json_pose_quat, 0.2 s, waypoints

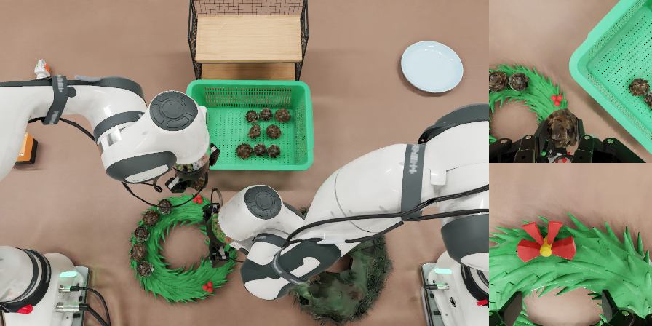R 91 124 32, -7 41 -91, -98 -18 0, 89. L 213 129 180, 5 2 -100, 68 -73 2, 38. Camera -83 5 1051, 36 1 -93, -1 -100 -2
{"right": {"position": [0.091, 0.124, 0.032], "rotation": [0.138, -0.752, 0.623, 0.163], "gripper": 0.089}, "left": {"position": [0.213, 0.129, 0.180], "rotation": [0.002, -0.931, -0.364, -0.029], "gripper": 0.038}}

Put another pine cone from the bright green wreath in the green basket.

{"right": {"position": [0.090, 0.122, 0.016], "rotation": [0.132, -0.757, 0.620, 0.158]}, "left": {"position": [0.264, 0.102, 0.175], "rotation": [0.014, -0.931, -0.364, -0.032], "gripper": 0.000}}
